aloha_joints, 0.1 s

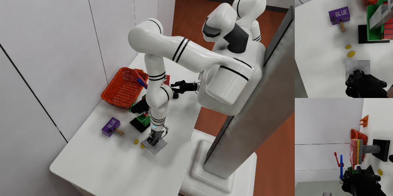R joints -34 121 -138 -48 1 -72 81, 219 -65 132, 90 43 0, 0 0 -100, 26. L joints -102 -83 56 -122 27 22 -5, 193 265 95, 2 3 -100, -37 -93 -3, 22. Camera 59 662 912, 25 -59 -77, -92 -39 0
[-1.782, -1.445, 0.977, -2.138, 0.470, 0.378, -0.079, 0.35, -0.585, 2.113, -2.409, -0.838, 0.009, -1.251, 1.419, 0.42]

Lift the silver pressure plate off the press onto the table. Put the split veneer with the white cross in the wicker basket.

[-1.530, -1.483, 1.001, -2.008, 0.521, 0.454, -0.012, 0.15, -0.583, 2.114, -2.409, -0.837, 0.010, -1.251, 1.419, 0.41]
